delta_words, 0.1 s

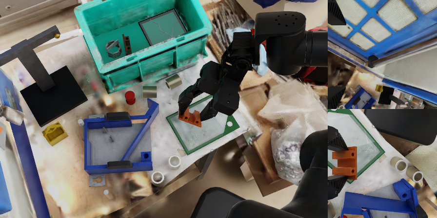R 77 981 355, -34 91 -24, -92 -27 27, 47. L -174 492 -144, -45 82 36, 62 -1 79, 108. Camera 1032, 0 94 35, 100 0 0

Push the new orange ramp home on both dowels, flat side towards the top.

R left 2 down 1 away 1 tipnear 8 cw 5 tipleft 2 close 45
